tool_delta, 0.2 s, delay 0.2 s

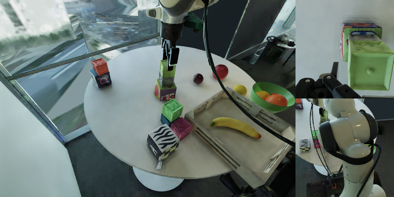R 79 328 511, -1 100 1, 16 1 -99, 76. Camera 505, -1 72 69, 100 1 0

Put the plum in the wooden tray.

R530494455499500504501
